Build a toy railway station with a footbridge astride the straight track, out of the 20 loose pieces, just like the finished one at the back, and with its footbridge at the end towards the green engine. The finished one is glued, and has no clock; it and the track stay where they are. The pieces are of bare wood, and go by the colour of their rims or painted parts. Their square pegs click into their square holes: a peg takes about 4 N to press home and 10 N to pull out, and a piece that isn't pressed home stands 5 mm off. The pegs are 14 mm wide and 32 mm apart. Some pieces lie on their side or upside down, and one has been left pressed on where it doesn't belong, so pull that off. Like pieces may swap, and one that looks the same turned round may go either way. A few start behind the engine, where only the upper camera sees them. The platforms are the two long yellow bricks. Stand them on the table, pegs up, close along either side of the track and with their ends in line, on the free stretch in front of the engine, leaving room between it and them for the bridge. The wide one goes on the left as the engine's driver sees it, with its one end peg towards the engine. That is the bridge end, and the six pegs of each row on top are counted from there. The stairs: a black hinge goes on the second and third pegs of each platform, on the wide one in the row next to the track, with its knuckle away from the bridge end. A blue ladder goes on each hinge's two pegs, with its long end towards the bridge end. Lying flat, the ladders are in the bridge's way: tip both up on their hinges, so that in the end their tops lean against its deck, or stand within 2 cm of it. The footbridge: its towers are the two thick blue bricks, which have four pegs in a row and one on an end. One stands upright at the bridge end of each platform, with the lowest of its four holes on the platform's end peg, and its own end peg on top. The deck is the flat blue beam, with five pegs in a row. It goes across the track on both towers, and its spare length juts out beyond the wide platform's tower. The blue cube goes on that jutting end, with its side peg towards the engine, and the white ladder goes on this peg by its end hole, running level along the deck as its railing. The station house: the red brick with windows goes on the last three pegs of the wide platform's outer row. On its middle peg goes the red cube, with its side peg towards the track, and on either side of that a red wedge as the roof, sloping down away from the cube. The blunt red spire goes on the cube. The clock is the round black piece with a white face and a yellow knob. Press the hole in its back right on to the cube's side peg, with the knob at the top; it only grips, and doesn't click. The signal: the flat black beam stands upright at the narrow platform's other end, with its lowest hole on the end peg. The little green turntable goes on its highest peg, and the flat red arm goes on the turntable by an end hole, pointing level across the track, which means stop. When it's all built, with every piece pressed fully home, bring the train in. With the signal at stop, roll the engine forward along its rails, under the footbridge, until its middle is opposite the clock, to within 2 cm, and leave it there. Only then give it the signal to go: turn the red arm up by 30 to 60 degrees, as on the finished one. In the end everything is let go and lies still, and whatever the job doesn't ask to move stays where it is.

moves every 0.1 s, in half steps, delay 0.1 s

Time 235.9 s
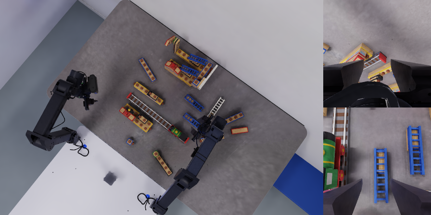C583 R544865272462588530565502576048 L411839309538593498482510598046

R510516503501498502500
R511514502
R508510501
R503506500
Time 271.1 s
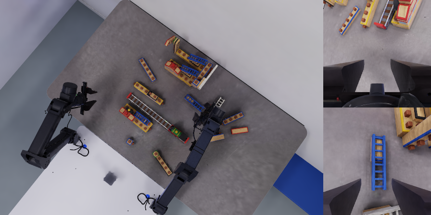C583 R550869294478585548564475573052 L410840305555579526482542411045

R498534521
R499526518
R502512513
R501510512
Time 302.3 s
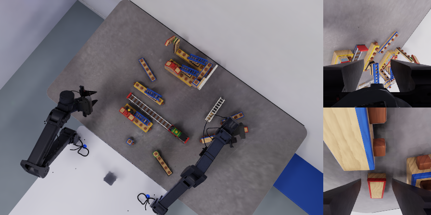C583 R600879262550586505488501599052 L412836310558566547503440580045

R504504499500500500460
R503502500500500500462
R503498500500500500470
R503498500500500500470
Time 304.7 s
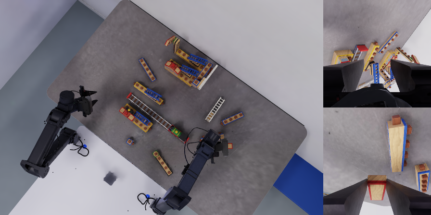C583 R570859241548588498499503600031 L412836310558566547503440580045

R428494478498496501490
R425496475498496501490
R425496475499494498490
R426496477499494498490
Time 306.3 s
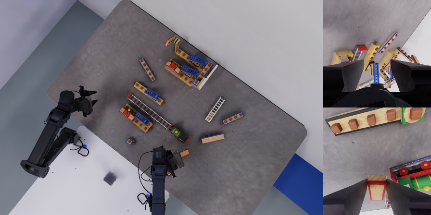C583 R512859227545587518462500593031 L412836310558566547503440580045

R429504497503482498490
R430508506500484497490
R437508509500486497490
R465500506500492497490
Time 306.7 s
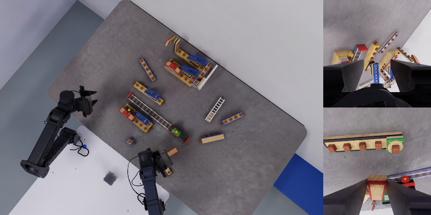C583 R498861227542587525449500586031 L412836310558566547503440580045

R474498509
R474502512502498496490
R470506510500496497490
R475502510
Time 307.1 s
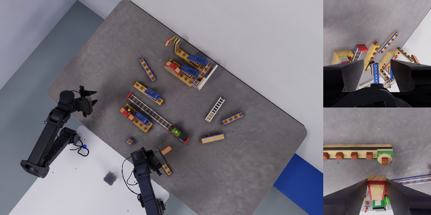C583 R492863229542587526445501584031 L412836310558566547503440580045

R484498509503500498490
R492502506
R498504504
R498508501
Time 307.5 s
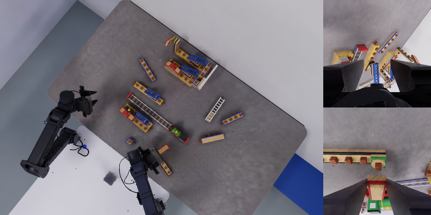C583 R488864230542587527444502583031 L412836310558566547503440580045

R499512498
R500512500
R500508500
hold
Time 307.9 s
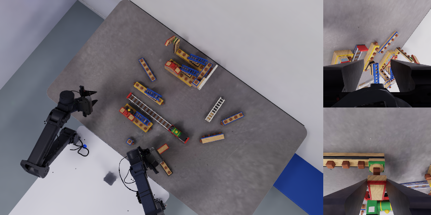C583 R488867231542587527444501583031 L412836310558566547503440580045

R503498498
R503496498
R505496496
R503496498
R503496498
R503496498
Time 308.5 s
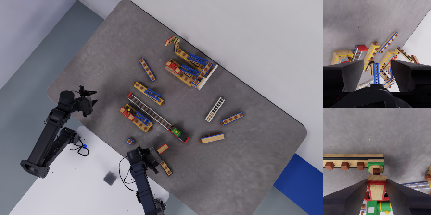C583 R488867231543586527445501583031 L412836310558566547503440580045

R503498498
hold
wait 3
R499504498500498500490
R496508495
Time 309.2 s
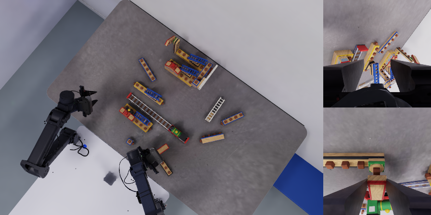C583 R488867230543586528445501583031 L412836310558566547503440580045

R496510498
R497508502
R498508504
R498508504
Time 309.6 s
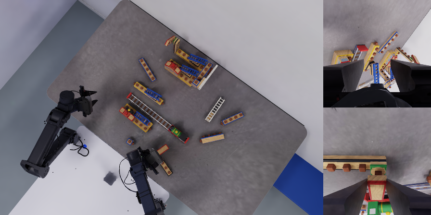C583 R488869230543586527444501583031 L412836310558566547503440580045

R498508504
R500508503
R497510500
R498512497
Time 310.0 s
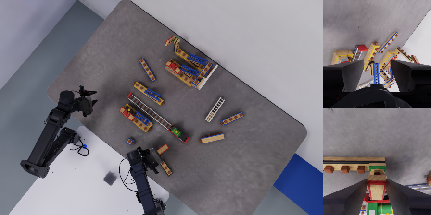C583 R488870230543586528444501583031 L412836310558566547503440580045

R497508500
R497504502
hold
hold
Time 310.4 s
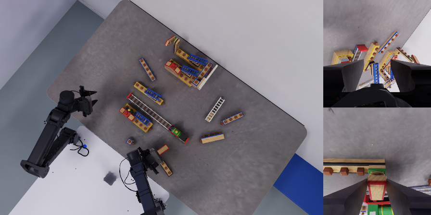C583 R488871229543586528444501583031 L412836310558566547503440580045

hold
R496512495497500502490
R496522488492498503490
R495526484492498506490
R495526479490498510490
R493522480487498509490
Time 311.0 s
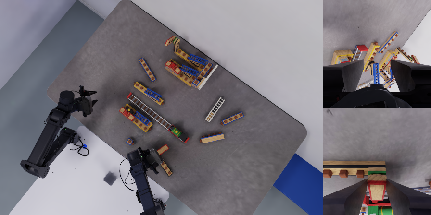C583 R488872229543586528444501583031 L412836310558566547503440580045

R491520481485498506490
R491522481485498503490
R491522481490500503490
R493522480494500505490
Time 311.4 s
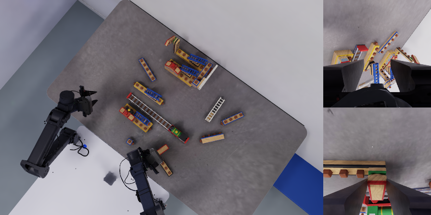C583 R488872229544585528444502583031 L412836310558566547503440580045

R493522480494500509490
R495516486493500507490
R496508495494500505490
R497504500495500504490
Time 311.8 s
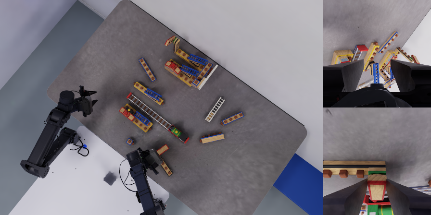C583 R488872229544585529444501583031 L412836310558566547503440580045

R500500503500500503490
hold
hold
hold
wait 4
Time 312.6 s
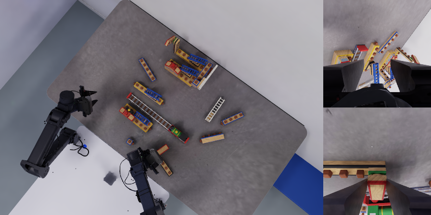C583 R488872230544585528444501583031 L412836310558566547503440580045

R498502501498500501515
R498502501498500501515
R497502500500500500513
R500496500
R502494499
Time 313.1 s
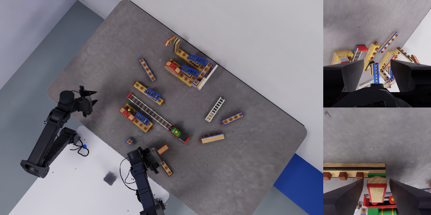C583 R488873230543586527445501583045 L412836310558566547503440580045

R504496499
R503498498
R502496499
R502492499
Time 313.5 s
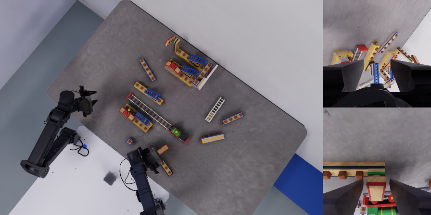C583 R488873230543586528444501583045 L412836310558566547503440580045

R496472495
R491452491
R520436508508510504500
R554432520512520506500
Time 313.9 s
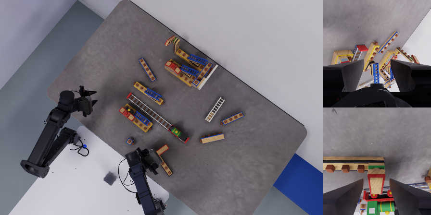C583 R487867229543586529444500583045 L412836310558566547503440580045

R570444528512522506500
R563458529511516505500
R560466528508512504500
R536476523508506504500
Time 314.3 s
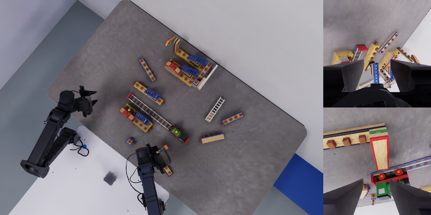C583 R500857233545584529457493590045 L412836310558566547503440580045

R538480525507506503500
R548480529506508501500
R563474539507512500500
R540482528506506501500
